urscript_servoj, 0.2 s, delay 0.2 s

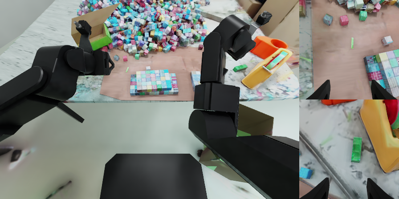R joints -37 -7 -7 -80 48 -51 89, 626 -331 113, 29 -65 -71, -91 -41 0, 43. L joints 38 -44 -53 128 50 58 -65, 534 179 133, 65 -23 -72, -15 -97 17, 49. Torso joints 152. Base. Camera 218 25 442, 50 0 -87, 0 -100 0
servoj([-0.6450, -0.1135, -0.1212, -1.4009, 0.8306, -0.8855, 1.5603]) # right
rq_move(144) # right
servoj([0.6621, -0.7707, -0.9171, 2.2356, 0.8756, 1.0135, -1.1260]) # left
rq_move(131) # left
set_torso([0.152])
set_base([0.000, 0.000, 0.0000])

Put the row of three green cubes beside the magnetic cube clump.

servoj([-0.7514, -0.1484, -0.3280, -1.2185, 0.9404, -0.7947, 1.5351]) # right
rq_move(143) # right
servoj([0.6614, -0.7719, -0.9167, 2.2367, 0.8758, 1.0135, -1.1260]) # left
rq_move(128) # left
set_base([0.000, 0.000, -0.0007])
